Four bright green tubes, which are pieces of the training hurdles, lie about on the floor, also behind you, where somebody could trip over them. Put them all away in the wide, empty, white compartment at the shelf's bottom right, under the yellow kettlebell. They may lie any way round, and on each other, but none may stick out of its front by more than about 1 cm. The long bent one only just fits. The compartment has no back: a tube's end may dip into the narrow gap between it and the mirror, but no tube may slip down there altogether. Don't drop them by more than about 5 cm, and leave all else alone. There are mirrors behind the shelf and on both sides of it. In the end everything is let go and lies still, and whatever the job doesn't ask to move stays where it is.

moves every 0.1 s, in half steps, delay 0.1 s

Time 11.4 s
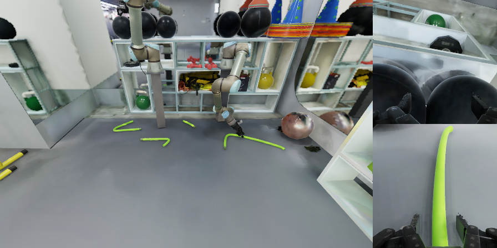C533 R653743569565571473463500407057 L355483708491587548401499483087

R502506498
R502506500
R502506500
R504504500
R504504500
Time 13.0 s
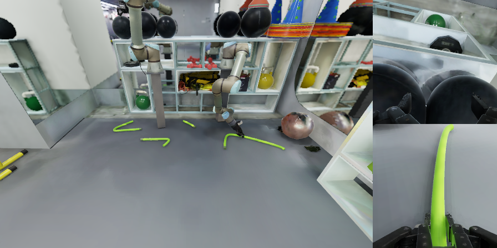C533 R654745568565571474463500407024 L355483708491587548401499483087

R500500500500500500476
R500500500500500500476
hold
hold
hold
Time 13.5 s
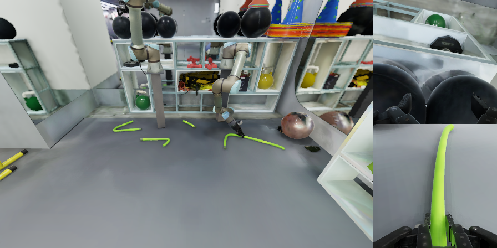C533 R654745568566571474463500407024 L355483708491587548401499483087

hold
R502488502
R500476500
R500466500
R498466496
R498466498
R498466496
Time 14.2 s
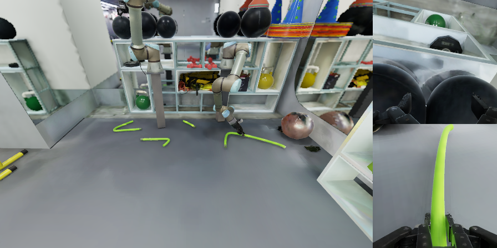C533 R654740569566571474463500407024 L355483708491587548401499483087

R498464496
R498466496
R498478496
R498490498
hold
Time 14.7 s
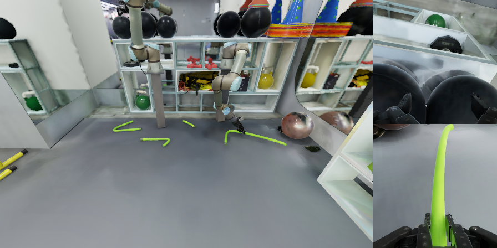C533 R654733569566571474463500407024 L355483708491587548401499483087

hold
R498498496
R498498496
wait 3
R489498489500498502490
R453494459498492506490
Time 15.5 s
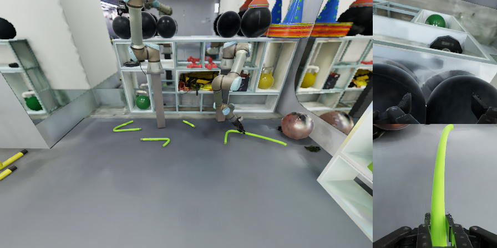C533 R654733568566571474463500407024 L355483708491587548401499483087

R405486424495484514490
R358470397493478520490
R335452393493472522490
R326436404495470520490
R337430425495470516490
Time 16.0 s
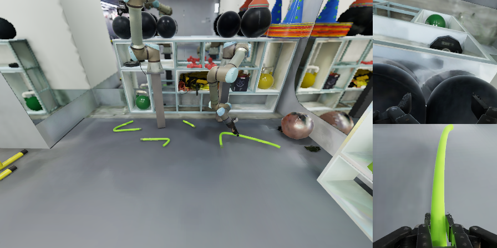C533 R628727550560577481478492403024 L355483708491587548401499483087

R365434451497476512490
R412454472498482506490
R461476489500492502490
R490494497
hold
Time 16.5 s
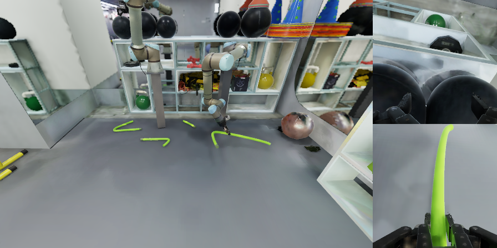C533 R605716541558581488494489401024 L355483708491587548401499483087

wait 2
R512502505500496500490
R549502521500482500490
R599504547502462500490
R647506580504442500490
R673504610506428498490
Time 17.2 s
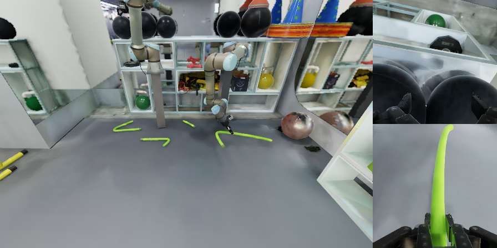C533 R613716544558581494503490401024 L355483708491587548401499483087

R687500647506416498490
R681494676508408497490
R663490701508402495490
R636484715511400491490
R604480721511402491490
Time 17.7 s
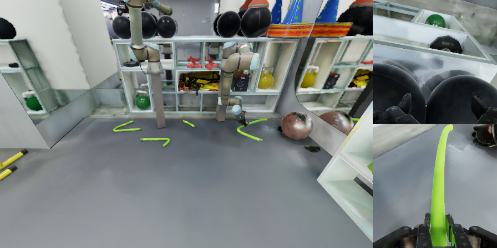C533 R656715583548578540570494429024 L355483708491587548401499483087

R570476711511408491490
R540476689511416491490
R518476659513430491490
R504480621511446493490
R499486574506468496490
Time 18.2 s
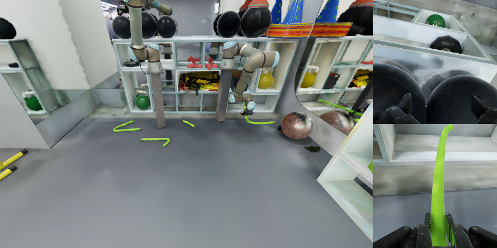C533 R669710626516571569599491487024 L355483708491587548401499483087

R498494532502486498490
R499498508
hold
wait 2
R504504502500496500490
R518518501502488502490
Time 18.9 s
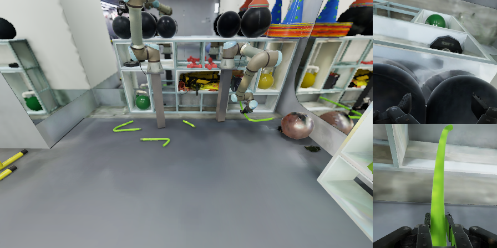C533 R669709633510569571599490497024 L355483708491587548401499483087

R538538502502474502490
R560556508502462502490
R581564517502452502490
R602564529502446502490
R617558546502442504490
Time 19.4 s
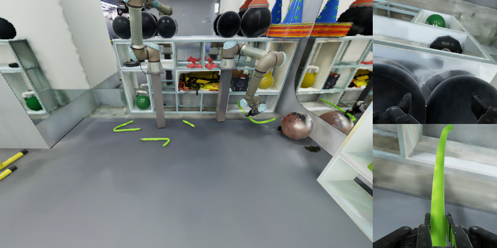C533 R681719634490569572597491522024 L355483708491587548401499483087

R624548564500442504490
R621538582500444504490
R610526593500448502490
R592518594502456502490
R569510583500466502490
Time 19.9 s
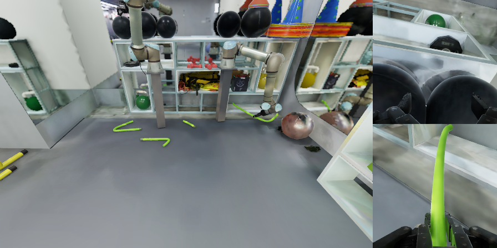C533 R708728650459568561579493561024 L355483708491587548401499483087

R541506555500478502490
R514502527500490502490
R499502508
R496502502
hold
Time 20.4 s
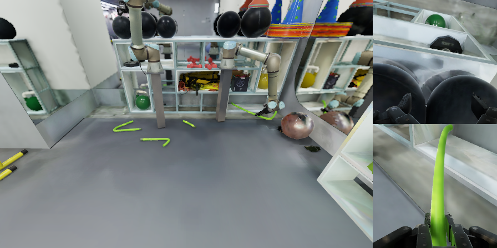C533 R716729659451568555570494571024 L355483708491587548401499483087

hold
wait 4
R495502546502494500490
R482504629504484500490
R471504662504482500490
R477502605502488500490
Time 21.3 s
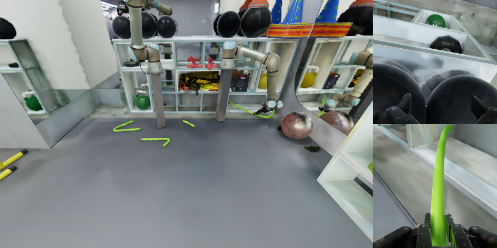C533 R714729672448567553566493575024 L355483708491587548401499483087

R492500530
hold
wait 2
R512506531498496500490
R524520590496488500490
R524526618496486500490
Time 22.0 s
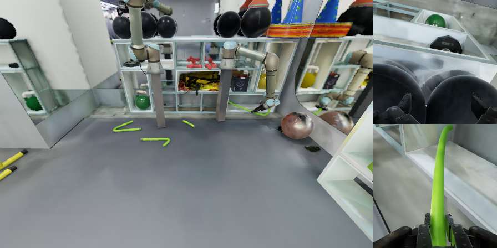C533 R713730683445567550562493578024 L355483708491587548401499483087

R509518579498490500490
R500506526
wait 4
R498506504
R498510504
R500512506
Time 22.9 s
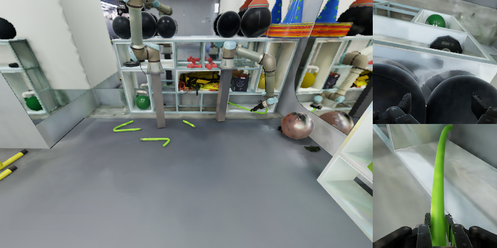C533 R715734696443568546558494581024 L355483708491587548401499483087

R500512506
R500510506
R500510504
R500508504
R502508504
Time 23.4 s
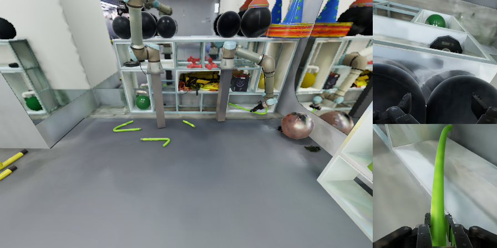C533 R715736697443568546558494581024 L355483708491587548401499483087

R500506504
R500506504
R500506504
R500506502
R500504502
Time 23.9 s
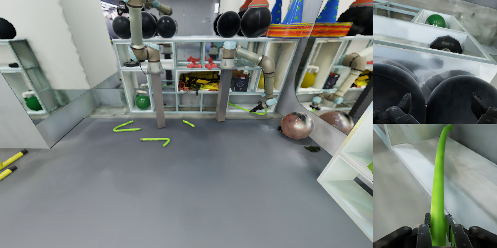C533 R715737698443568546558494581024 L355483708491587548401499483087

R500504502
R502506502
R500506502
R500506504
R500504504
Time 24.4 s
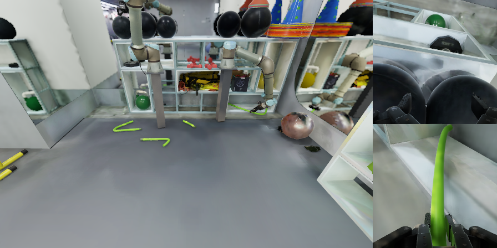C533 R715739698443568546558494581024 L355483708491587548401499483087

R500506504
R500504502
hold
hold
hold
